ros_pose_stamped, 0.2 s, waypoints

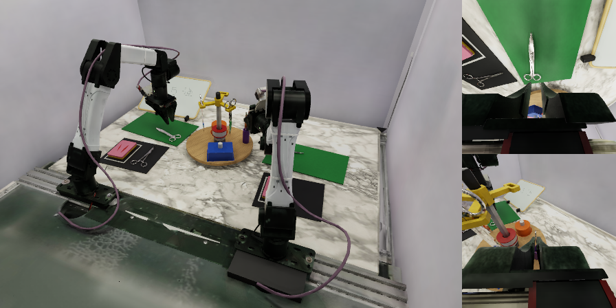R 433 -79 135, 65 76 0, 76 -65 1, 7. L 409 251 75, 3 8 -100, 96 -27 0, 25. Camera -473 -370 673, 75 29 -59, 37 -93 0
right_pose: {position: {x: 0.4326, y: -0.0787, z: 0.1350}, orientation: {x: -0.639, y: -0.299, z: -0.644, w: 0.297}}
right_gripper: {position: 0.0069}
left_pose: {position: {x: 0.4094, y: 0.2508, z: 0.0750}, orientation: {x: -0.796, y: -0.604, z: -0.035, w: 0.024}}
left_gripper: {position: 0.0248}

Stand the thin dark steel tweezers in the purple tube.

right_pose: {position: {x: 0.4331, y: -0.0778, z: 0.1222}, orientation: {x: -0.651, y: -0.294, z: -0.632, w: 0.300}}
right_gripper: {position: 0.0000}
left_pose: {position: {x: 0.4089, y: 0.2505, z: 0.0751}, orientation: {x: -0.796, y: -0.604, z: -0.028, w: 0.026}}
left_gripper: {position: 0.0264}
